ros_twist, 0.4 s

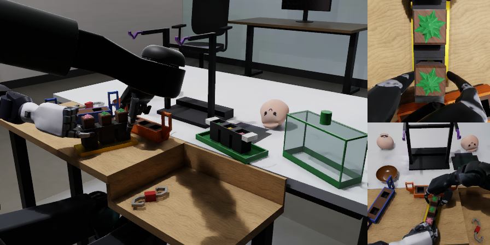R 431 -4 46, -24 5 -97, 26 96 -2, 44, tips -3 90 170, -5 151 186, -15 93 120, -33 96 122, -55 97 119. L 333 25 54, 91 -24 -34, -26 -97 0, 34, tips -1 107 159, 0 164 168, 8 104 106, 27 105 107, 46 109 110. Camera -155 -801 418, 67 66 -34, 70 -72 -1

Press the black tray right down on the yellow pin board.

right_twist: {linear: {x: 0.010, y: 0.000, z: 0.033}, angular: {x: 0.00, y: 0.00, z: 0.00}}
right_gripper: {position: 0.050}
right_thumb: {thumb_x: 0.000, thumb_y: 0.000, thumb_z: 0.000}
right_index: {index_x: 0.000, index_y: 0.000, index_z: 0.000}
right_middle: {middle_x: 0.000, middle_y: 0.000, middle_z: 0.000}
right_ring: {ring_x: 0.000, ring_y: 0.000, ring_z: 0.000}
right_little: {little_x: 0.000, little_y: 0.000, little_z: 0.000}
left_twist: {linear: {x: 0.000, y: 0.000, z: -0.005}, angular: {x: 0.00, y: 0.00, z: 0.00}}
left_gripper: {position: 0.000}
left_thumb: {thumb_x: 0.000, thumb_y: 0.000, thumb_z: 0.000}
left_index: {index_x: 0.000, index_y: 0.000, index_z: 0.000}
left_middle: {middle_x: 0.000, middle_y: 0.000, middle_z: 0.000}
left_ring: {ring_x: 0.000, ring_y: 0.000, ring_z: 0.000}
left_little: {little_x: 0.000, little_y: 0.000, little_z: 0.000}
